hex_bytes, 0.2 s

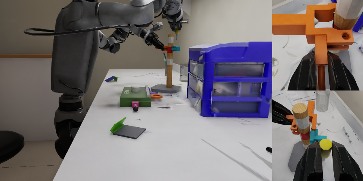R 170 -72 871, 29 48 83, 95 0 -33, 12. L 132 5 1002, 73 58 -35, -44 2 -90, 12. Camera 208, 0 21 98, 100 0 0

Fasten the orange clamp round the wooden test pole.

800800800800800800FFF80382B8037F47FE7FFFFF
